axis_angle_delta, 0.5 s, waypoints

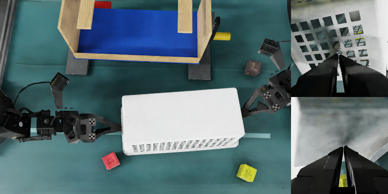R 14 -219 75, -44 77 -46, 35 -32 -88, 0. L -21 80 77, 9 -94 -34, -22 -35 91, 0. Camera -130 2 690, 29 2 -96, 2 -100 -1

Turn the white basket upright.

right position: 0.1 0.5 0.2; rotation: 0.52 0.02 -0.85 0.8
left position: 0.3 -0.9 0.0; rotation: 0.88 -0.40 0.25 0.2
